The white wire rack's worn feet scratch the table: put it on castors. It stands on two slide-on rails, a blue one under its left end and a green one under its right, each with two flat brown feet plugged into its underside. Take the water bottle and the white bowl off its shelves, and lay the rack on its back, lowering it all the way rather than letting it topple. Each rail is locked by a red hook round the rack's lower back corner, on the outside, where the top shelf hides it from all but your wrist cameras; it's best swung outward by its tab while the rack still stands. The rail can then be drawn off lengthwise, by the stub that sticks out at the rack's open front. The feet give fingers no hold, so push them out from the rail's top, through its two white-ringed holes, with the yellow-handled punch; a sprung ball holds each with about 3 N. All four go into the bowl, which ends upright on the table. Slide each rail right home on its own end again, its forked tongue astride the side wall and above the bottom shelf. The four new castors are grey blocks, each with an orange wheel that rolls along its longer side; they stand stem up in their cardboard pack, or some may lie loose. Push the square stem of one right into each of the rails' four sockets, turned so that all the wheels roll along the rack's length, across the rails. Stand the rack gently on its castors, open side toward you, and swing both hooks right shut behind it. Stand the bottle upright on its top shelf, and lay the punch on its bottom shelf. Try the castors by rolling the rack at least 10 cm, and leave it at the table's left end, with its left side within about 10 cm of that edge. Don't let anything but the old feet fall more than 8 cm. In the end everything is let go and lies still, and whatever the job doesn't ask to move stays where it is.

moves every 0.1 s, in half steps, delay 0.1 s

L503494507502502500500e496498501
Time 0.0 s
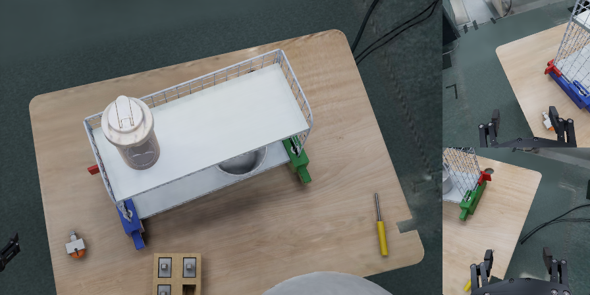C573 R611744318453559566580498560071e614715199 L398744290509559580599501488071e443725180

L508476522507506505500e486494501
L520452544512512510500e471486503
L535430561518520511500e456478506
L553412575524526513500e444470508
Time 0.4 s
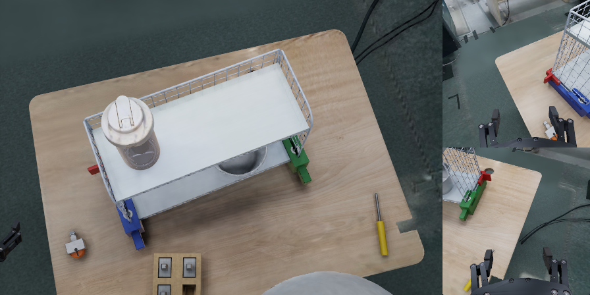C573 R611744318453559566580498560071e614715199 L401737296512554583598505482071e439723181

L569400580526528513500e437462511
L588394577528530511500e433454512
L601392571529530507500e430446514
L613400561524528500500e430438518
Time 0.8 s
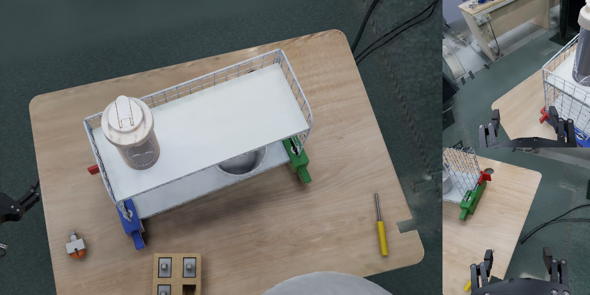C573 R611744318453559566580498560071e614715199 L416716312526537589592518466071e426715183

L617408548521528496500e431432520
L616420535518526491500e437428521
L605436525512520488500e443424522
L594452517505514485500e451424522
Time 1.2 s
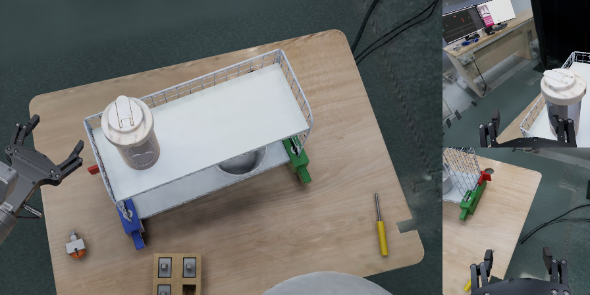C573 R611744318453559566580498560071e614715199 L437699321542522588587519454071e414703186

L581466513499510484500e459428523
L565478510497506483500e465432522
L550486507495504485500e474438520
L536496505492502488500e481448515
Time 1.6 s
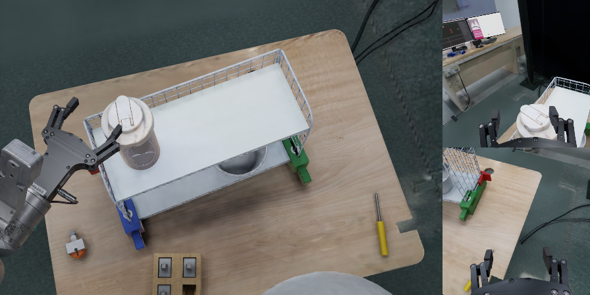C573 R611744318453559566580498560071e614715199 L455690325550514585585507448071e405688191

L522500504493498493500e488462512
L512502500e493478505
L506500499e498490502
hold
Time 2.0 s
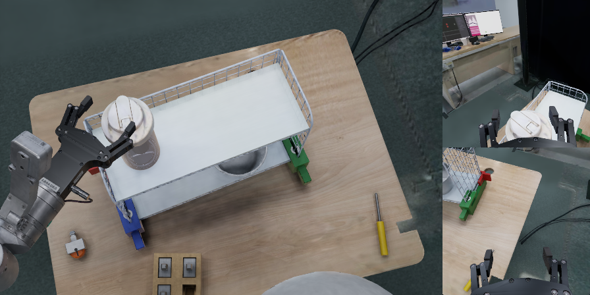C573 R611744318453559566580498560071e614715199 L459690325551515585586501449071e403680193

hold
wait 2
L510520510500504498500
L518540522500506498500
L514556525
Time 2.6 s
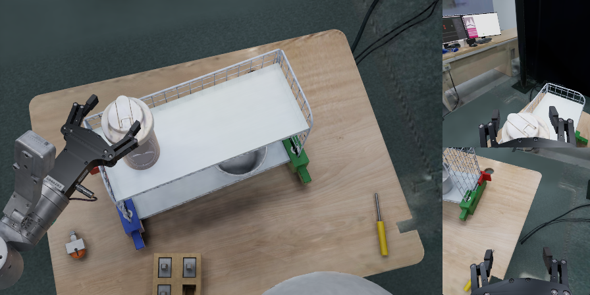C573 R611744318453559566580498560071e614715199 L460692326552514584585500447071e402679195

L518546524502504498500
L510524514501504496460
L501508504498502498460
L500498500500500500460
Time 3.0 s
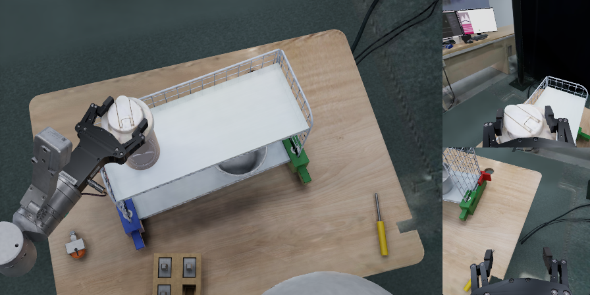C573 R611744318453559566580498560071e614715199 L463700330554514583584499445056e403688200

L502500500500500500460
L500500500500500500460
L500500500500500500460
L500476500
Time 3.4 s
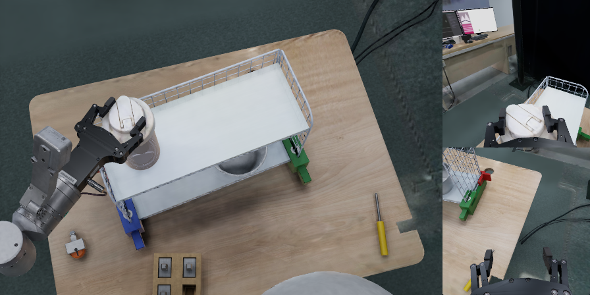C573 R611744318453559566580498560071e614715199 L463700330554514583584499445052e403687200

L500452500
L500434502
L500434500
L500434500
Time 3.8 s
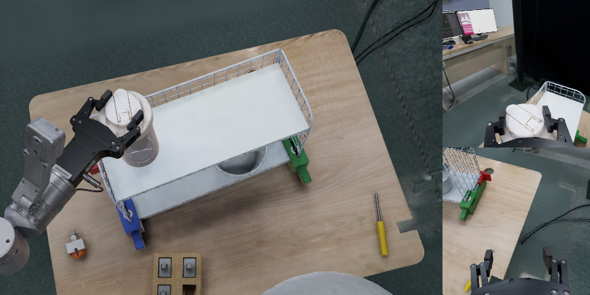C573 R611744318453559566580498560071e614715199 L463692330554515583584498445052e402685200

L498436500
L498460502
L500482502
L500496500
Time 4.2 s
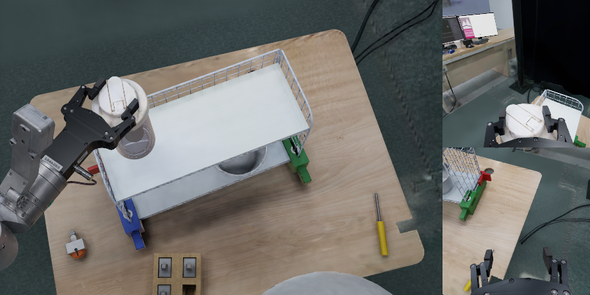C573 R611744318453559566580498560071e614715199 L462683330554514583584499445052e401682200

hold
hold
hold
hold
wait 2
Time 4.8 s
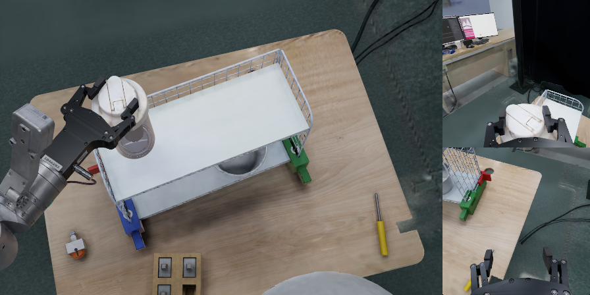C573 R611744318453559566580498560071e614715199 L462682330554514583584499445052e401683201

hold
L491498506502498500490e502508502
L465494526508490499490e505526507
L425492551514480499490e510550514
L388496569519470497490e518572522
L359506580521462496490e529588528
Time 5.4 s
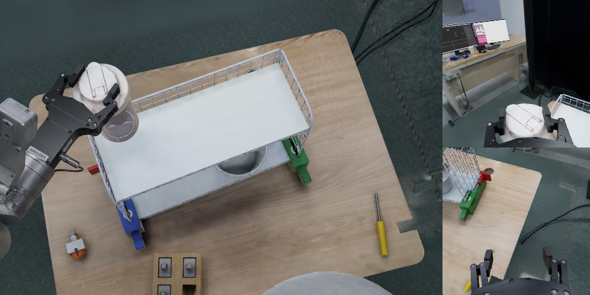C573 R611744318453559566580498560071e614715199 L452681337546508589589504454052e403690203

L341530581520456493490e541600534
L332564573514452492490e554606538
L338600564508450491490e567606543
L358638553500452490490e579600545
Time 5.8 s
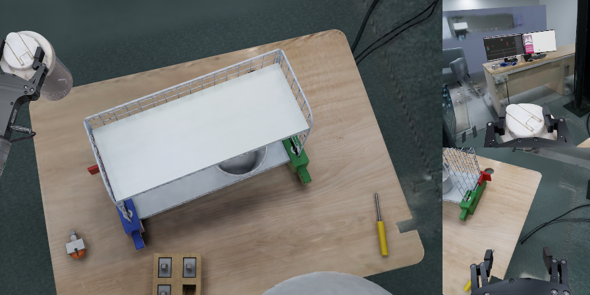C573 R611744318453559566580498560071e614715199 L419690352515495599599506485052e412709210

L391670541492458490490e589592547
L427686531485464491490e593580546
L467690522483470491490e592564541
L501678516483478493490e585550536
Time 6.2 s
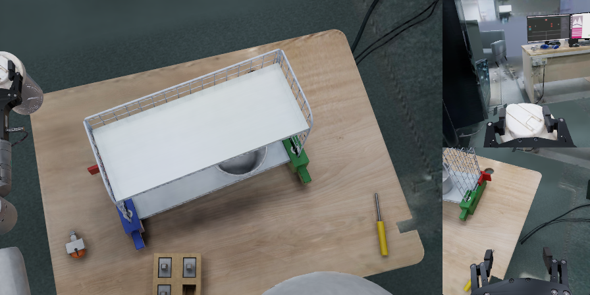C573 R611744318453559566580498560071e614715199 L398725360485502599599502515052e429726218

L524654511483486493490e574536530
L531614508485492493490e559524523
L524566504491496496490e536514515
L510524502e515504507
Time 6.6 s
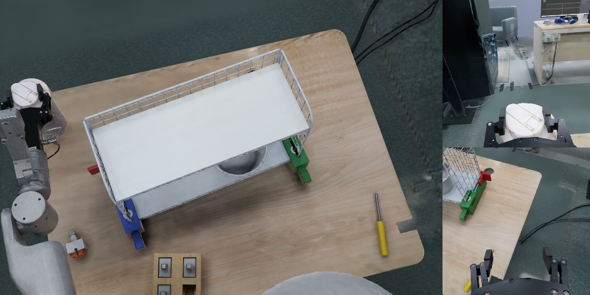C573 R611744318453559566580498560071e614715199 L402753362476514596597501524052e443734224

L502504502
hold
hold
L504498503
L504498503
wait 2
L504520503
L504542503
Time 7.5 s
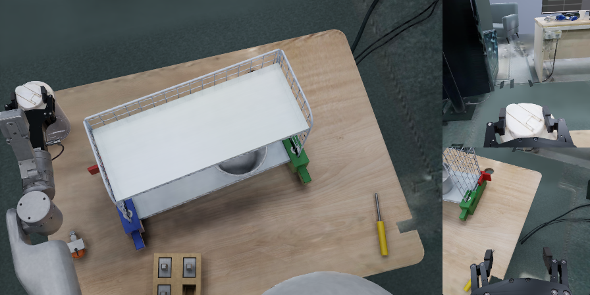C573 R611744318453559566580498560071e614715199 L402755362476514596597500525052e444734225

L504536501500502500519
L504512501500502500519
L500498502500500500516
hold
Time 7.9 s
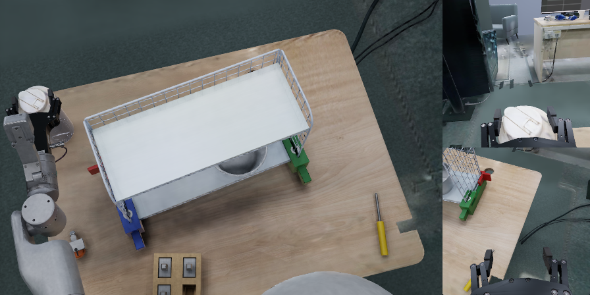C573 R611744318453559566580498560071e614715199 L402759362476514596597500524067e445734226

L500504498
L500504498
L500506498
L507478475
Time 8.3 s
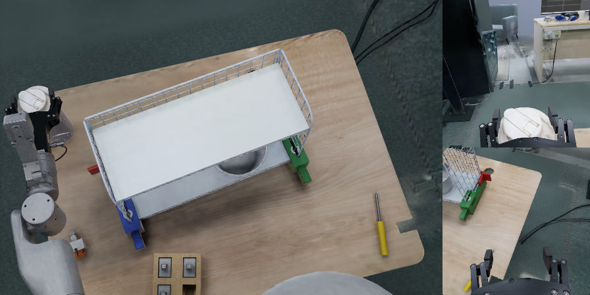C573 R611744318453559566580498560071e614715199 L402759363476513596597500524069e445734226

L511448449
L511432439500500500460
L510434443500500500460
L508464467500500500460
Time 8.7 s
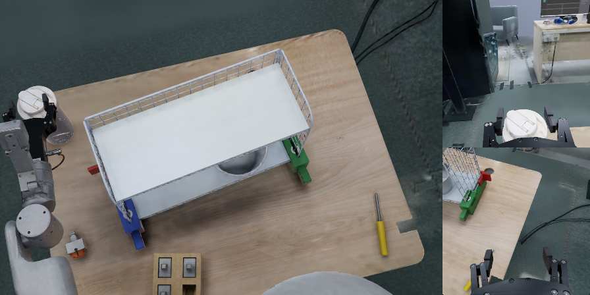C573 R611744318453559566580498560071e614715199 L405747354476513596597500524048e445735216

L502494488498500500461
L501508496498500500473
L498506498498500500489
L498506498
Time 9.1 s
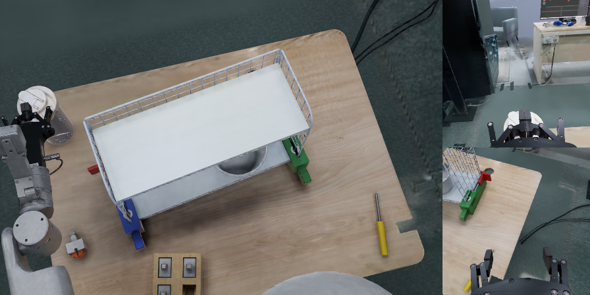C573 R611744318453559566580498560071e614715199 L405744351476513596597500524000e445735212

L500506498
L500504498
L500506498
L498506498
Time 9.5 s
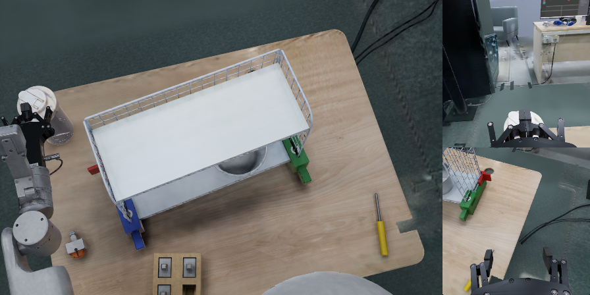C573 R611744318453559566580498560071e614715199 L405744351476514596597500524000e445735212

L498506498
L500506498
L500506498
L500506498
L500508498
L498508498
L498506500
L500504500
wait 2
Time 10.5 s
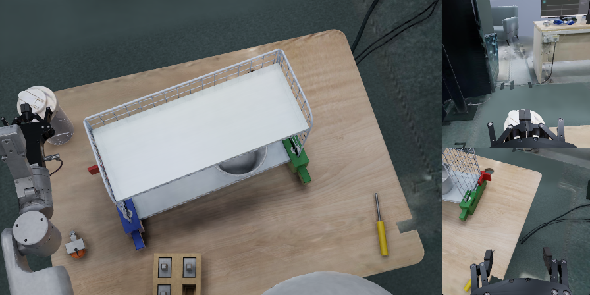C573 R611744318453559566580498560071e614715200 L405744351476514596597500524000e445735212

hold
R494506501e498504502
R477520506500494502500e494512509
R448538515501488504500e489524518
R419552522501482504500e483534527
R390562525503476505500e475542536
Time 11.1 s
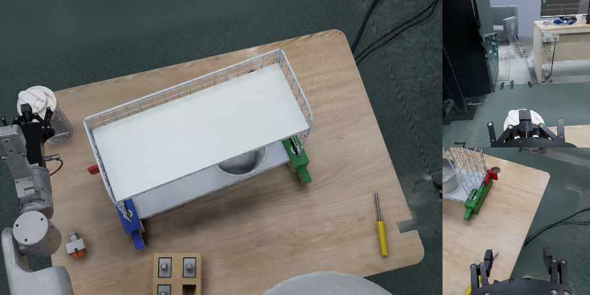C573 R604750319448558563576498565071e612718202 L405745351476514596597500524000e445735212

R363562526505468507500e470546543
R339558525507462507500e466548553
R319550522511456504500e463548558
R306538513514452503500e461544560
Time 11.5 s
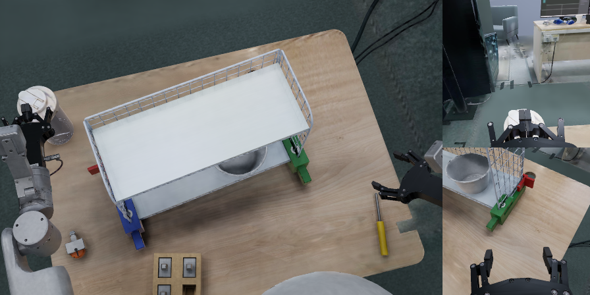C573 R576764323434555550559497581071e607727211 L405745351476514596597500524000e445735212

R304524505516452501500e460540562
R310512496518450499500e460534562
R324504486518452499500e463530560
R347498482519456497500e466522555
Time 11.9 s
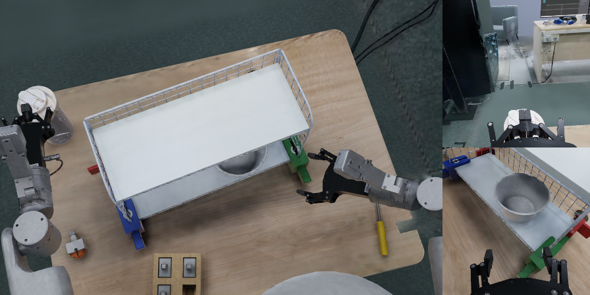C573 R537770322420552530527486595071e599734222 L405745351476514596597500524000e445735212

R374494479519462497500e471516546
R408492481514472499500e479510535
R447494488508484499500e488506520
R478498496504494501500e494502509
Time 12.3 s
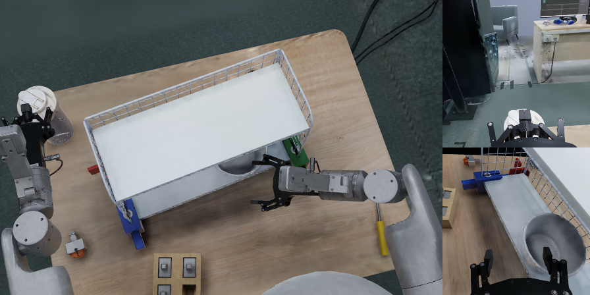C573 R515769318416551516503475597071e594737231 L405745351476514596597500524000e445735212

R494500499
hold
hold
hold
R490506508500500500465
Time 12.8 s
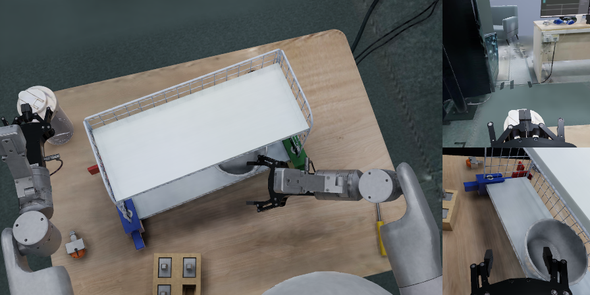C573 R513769318415551515502474597071e594738232 L405745351476514596597500524000e445735212

R483510515500500500465
R480510521500500500476e520498536
R480510521500500500494e525496539
R488516520
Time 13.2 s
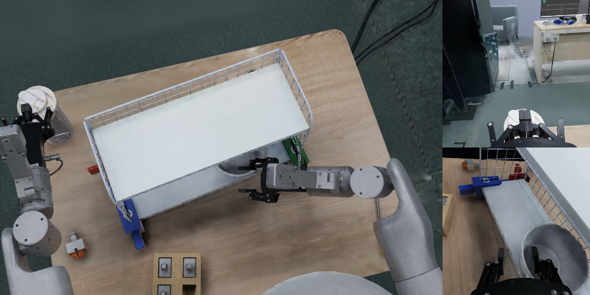C573 R509771321415550515502474597037e594738235 L405745351476514596597500524000e445735212

R487510518
R489514514
R490518510e509498520
R491520506e513496519
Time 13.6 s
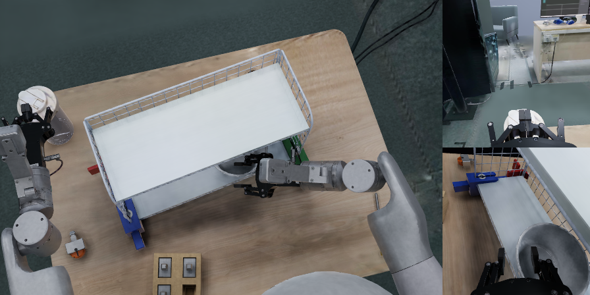C573 R507774324415551515502474597037e595738240 L405745351476514596597500524000e445735212

R497520508
R497518506
R495514505
R493514505
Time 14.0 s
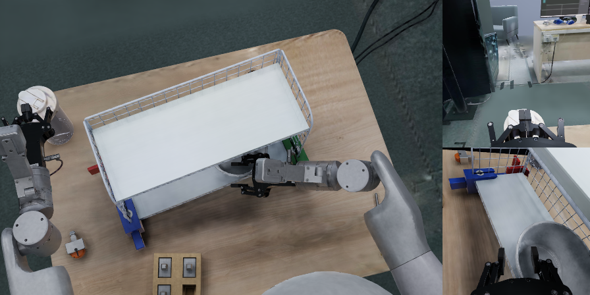C573 R506778325415551515502474597037e596738242 L405745351476514596597500524000e445735212

R495510505
R497506504500500500464
R498500502500500500464
R500500502500500500476
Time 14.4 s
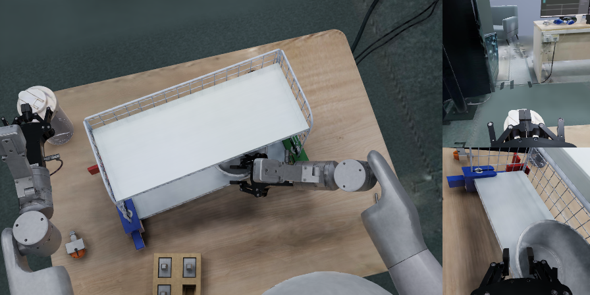C573 R505779325415551515502474597017e595738243 L405745351476514596597500524000e445735212

R500500500500500500492
R500500500500500500492
R500500500500500500492
R503478492
R507456485
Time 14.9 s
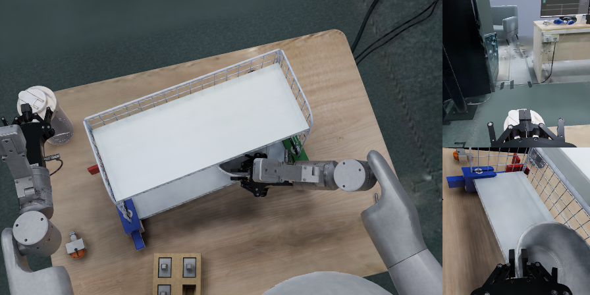C573 R505779325415551515502475597009e595738243 L405745351476514596597500524000e445735212

R506466491e521494498
R502490498e515496505
hold
hold
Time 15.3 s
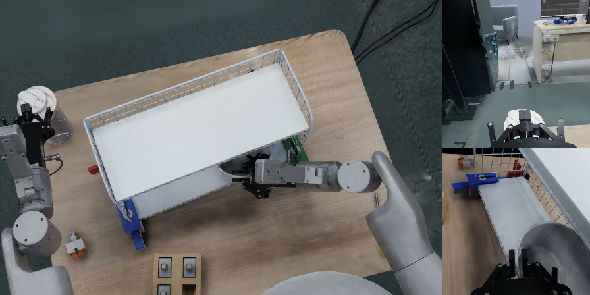C573 R506774323415551515502475597009e598737242 L405745351476514596597500524000e445735212

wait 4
R498498498502498500492e505498505
R488494488506490499492e518494513
R477490471513480498492e534488527
R472490454516472499492e550480536
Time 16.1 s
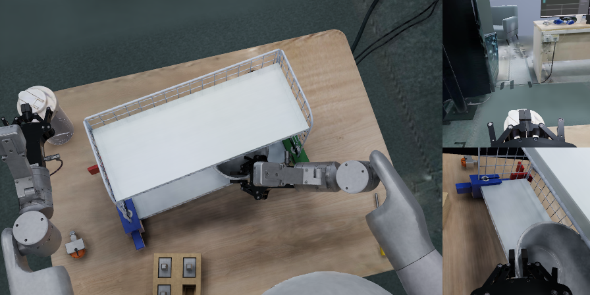C573 R504774322415551512497472596009e601736244 L405745351476514596597500524000e445735212

R477498437516468499492e561470544
R488508421514464499492e571460548
R505520405511462498492e574450550
R525532397505464497492e576440551
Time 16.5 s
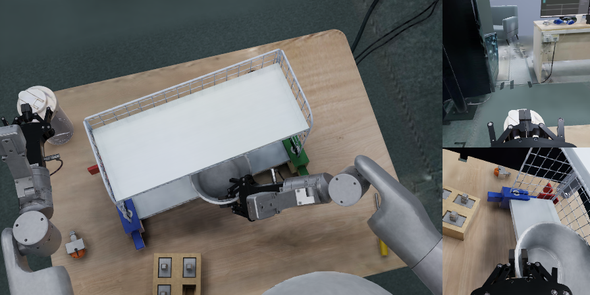C573 R499773307413549497476462590009e613730252 L405745351476514596597500524000e445735212

R548540395499470496492e575434546
R567542399493476493492e570428537
R580538409489480492492e561428532
R581532425489486494492e553432524
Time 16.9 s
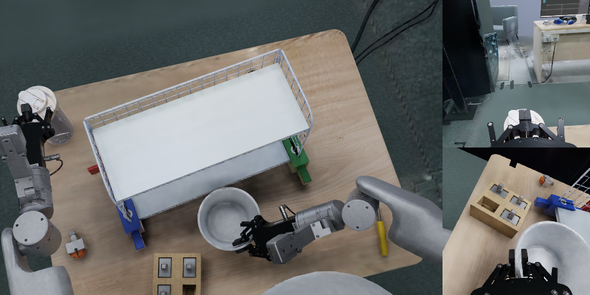C573 R506780288416550481460465584009e626718260 L405745351476514596597500524000e445735212

R576526443489494494493e542440516
R561516458491498494492e531454510
R537508474494498497492e517472505
R516502491e508488503
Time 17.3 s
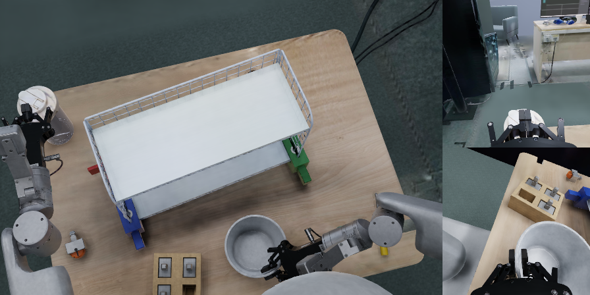C573 R521785274419551471454474585009e634707264 L405745351476514596597500524000e445735212

hold
hold
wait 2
R500512500
R498524500
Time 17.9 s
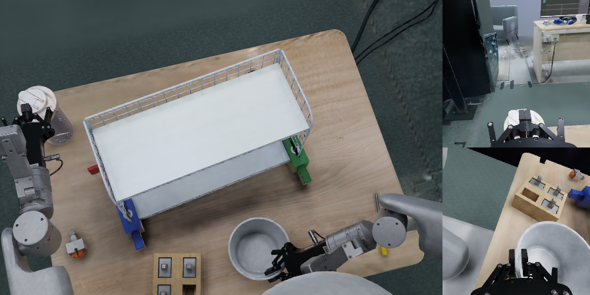C573 R523786274419551471453474584009e635706264 L405745351476514596597500524000e445735212

R496528497
R496524497
R496512497500500500527
R497504495500500500527
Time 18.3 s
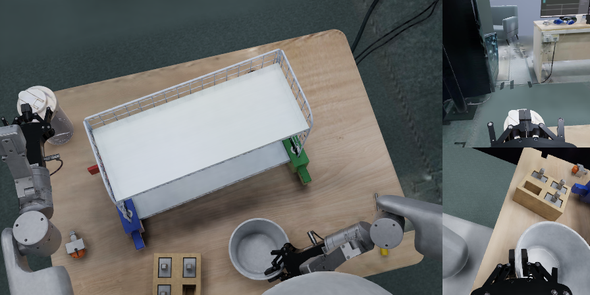C573 R523790274419551471453474585011e633708264 L405745351476514596597500524000e445735212

R499500496500500500521
R499500496500500500505
R499500496
hold
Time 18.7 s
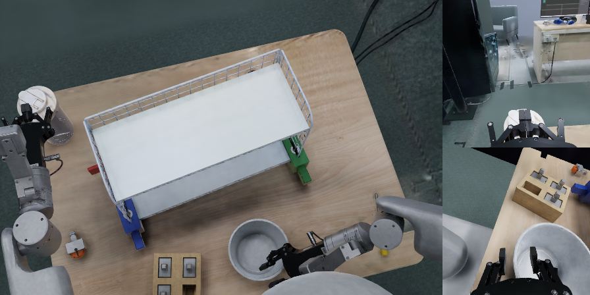C573 R522790274419551471454474585034e634707264 L405745351476514596597500524000e445735212

hold
R516456503
R533408510
R549406519502498498466
R553422520502498498466
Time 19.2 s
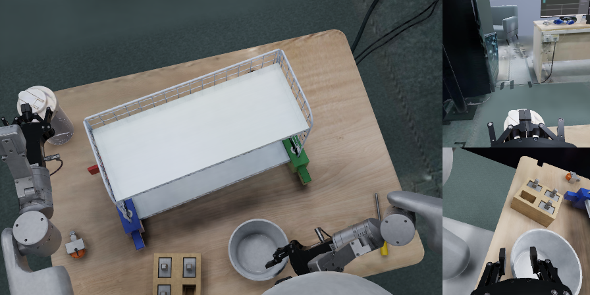C573 R526779275419551471454474585028e638700264 L405745351476514596597500524000e445735212

R532458512502500498479
R513488506
hold
hold
